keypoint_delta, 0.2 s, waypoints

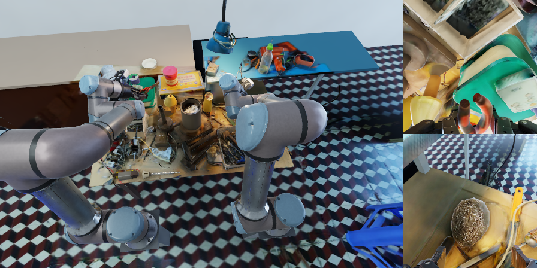R 245 922 737, 44 85 28, 53 0 -85, 87. L -311 820 725, 44 74 51, -75 -1 66, 43. Camera 1006, -1 86 50, 100 1 0

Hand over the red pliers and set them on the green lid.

R502506503505495508510494500 L500512501530500472470500524
